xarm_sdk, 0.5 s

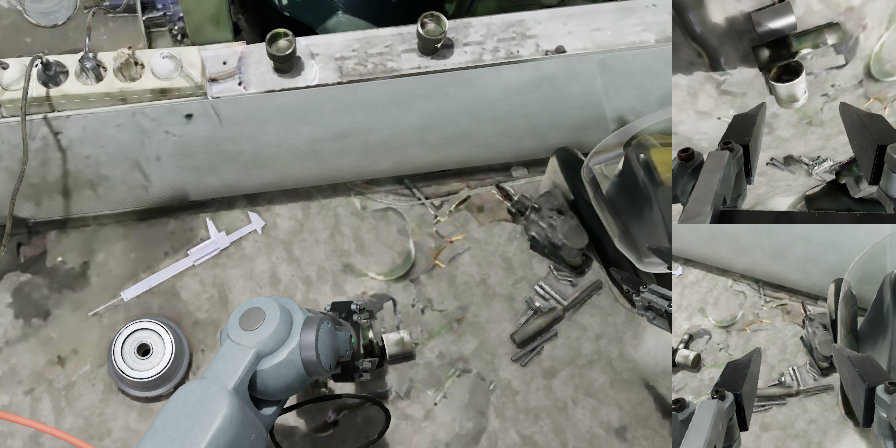R 350 -299 290, 67 25 -70, 35 -94 0, 49. L 367 -25 88, 17 -40 -90, 96 -14 24, 48. Camera 111 70 1201, 35 -7 -93, -19 -98 0
right.set_servo_cartesian([349.8, -298.9, 289.7, -179.6, -45.3, 20.0])
right.set_gripper_position(408)
left.set_servo_cartesian([366.8, -24.9, 87.9, 164.8, 21.1, 76.1])
left.set_gripper_position(405)

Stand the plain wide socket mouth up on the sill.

right.set_gripper_position(412)
left.set_servo_cartesian([368.2, -25.7, 68.4, 173.5, 26.8, 85.6])
left.set_gripper_position(411)
